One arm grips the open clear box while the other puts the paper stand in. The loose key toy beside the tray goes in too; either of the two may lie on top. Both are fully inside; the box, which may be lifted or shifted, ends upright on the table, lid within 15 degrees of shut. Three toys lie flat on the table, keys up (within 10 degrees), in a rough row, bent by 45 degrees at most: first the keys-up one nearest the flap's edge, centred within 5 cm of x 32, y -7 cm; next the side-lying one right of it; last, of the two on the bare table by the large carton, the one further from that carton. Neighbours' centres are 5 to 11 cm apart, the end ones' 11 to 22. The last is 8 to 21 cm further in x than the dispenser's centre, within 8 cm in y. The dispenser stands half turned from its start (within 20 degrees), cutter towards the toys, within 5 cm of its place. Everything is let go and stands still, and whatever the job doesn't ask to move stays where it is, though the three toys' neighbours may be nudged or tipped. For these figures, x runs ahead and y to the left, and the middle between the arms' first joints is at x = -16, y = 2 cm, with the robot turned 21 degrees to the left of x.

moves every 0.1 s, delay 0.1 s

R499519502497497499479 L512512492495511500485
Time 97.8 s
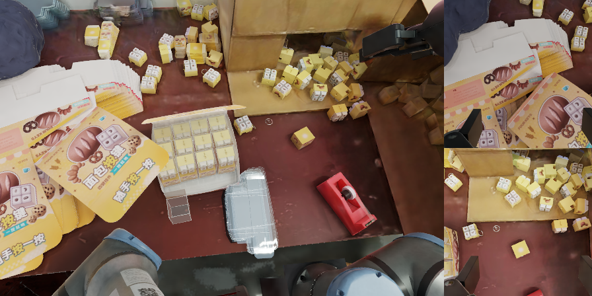C564 R571586338494588547599502510087 L407582322492587549599503512088

R498538505493494499479 L523523484490523500485
R497560508489491498480 L536535476485535501485
R496565509488490498500 L539539474483539502500
R496570509488490497500 L541542472482541505500
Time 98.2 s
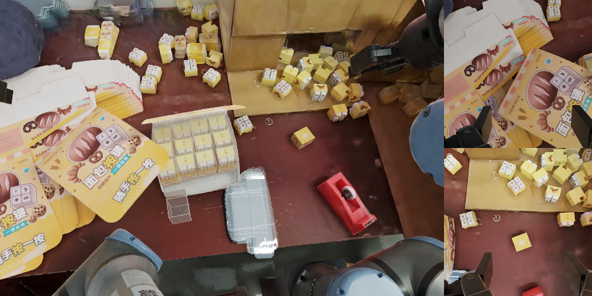C564 R570600340492592538598502518066 L416591316504592538598503482072

R496570509488490496500 L541543472482542507500
R497571509488490496500 L541543472484541510500
R497571509488489496500 L540543472485541511500
R497570509488489495500 L539543473487541513500
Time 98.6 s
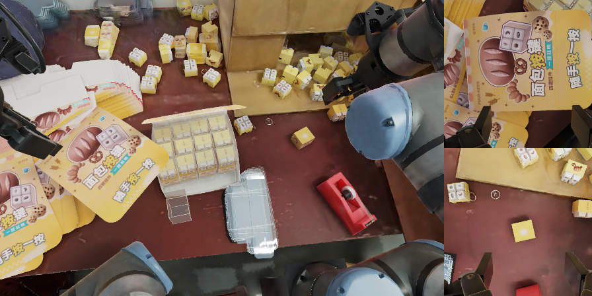C564 R568626343492597522595501530066 L431606305508599513575502434072

R497570509488489495500 L539542473489541514500
R497566508489490495500 L539543474491541516500
R497563508490491495500 L539543474493541517500
R498549506492493495500 L538542476496542518500
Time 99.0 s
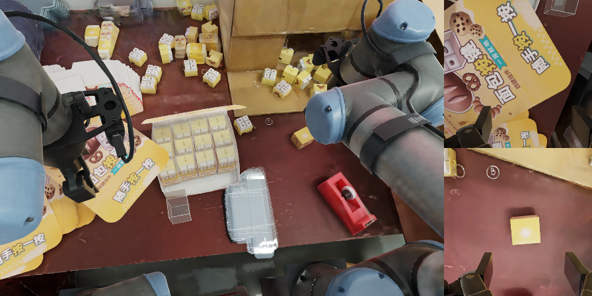C564 R567651347496600507590500543066 L445622295492600498532501405072

R498538504494494496500 L537541477498542518500
R499518502497497498500 L536539479501541519500
R499508501 L536538481503540519500
L535537482506541518500
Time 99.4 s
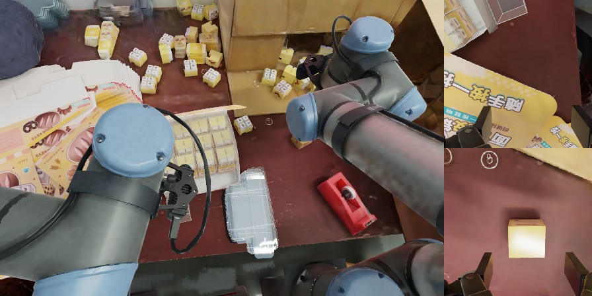C564 R567663348500600500588500548066 L458637287469595507479501402072

L535535484507541517500
L534534485510541516500
L534533486512540515500
L532532486514538513500
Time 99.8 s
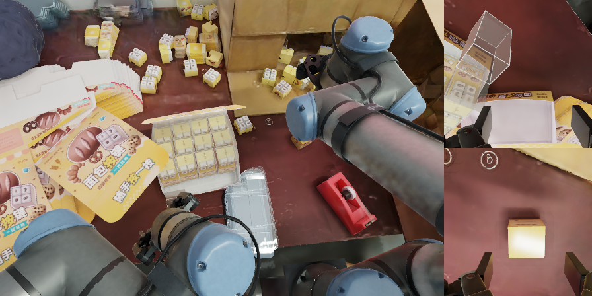C564 R567663348500600500588500548066 L471650281461584536433501426072

L531530486514537511500
L525523489512529508500
L519518492509523505500
L510509496505511502500
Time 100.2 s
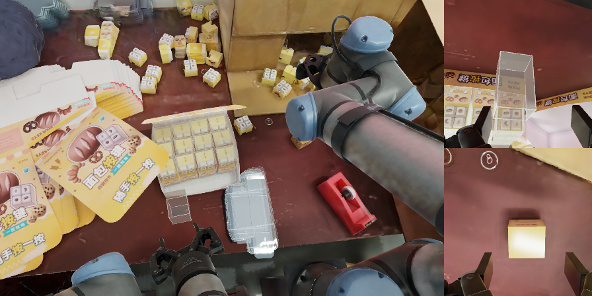C564 R567663348500600500588500548066 L482660277472572564408500460072

L503504498502505501500
hold
hold
hold
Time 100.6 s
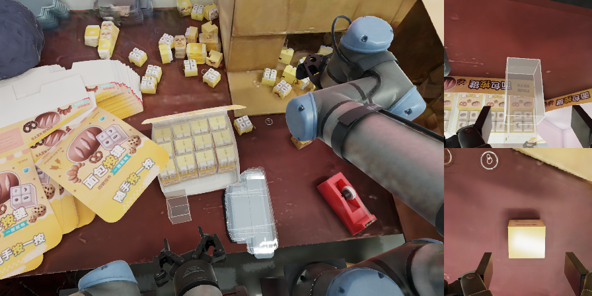C564 R567663348500600500588500548066 L483661276476569568406500467072

hold
R501516499 L498511510500504500500
R502531499 L494522520500508500500
R502540498 L490532528499511500500
R502535499 L491532528499510500500
R501528498 L493528525499506501500
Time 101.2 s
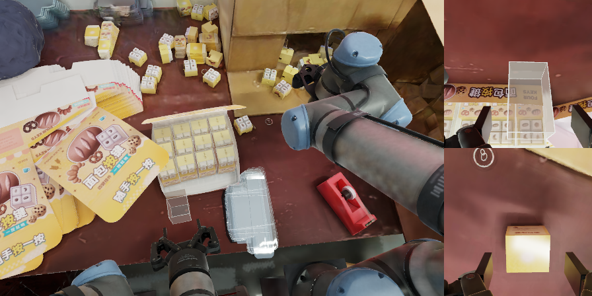C564 R567673348500600500588499548066 L481669284483569570403501476072

R501524498 L494524521
R501513499 L496518516
R501506499 L496516513
L498509507
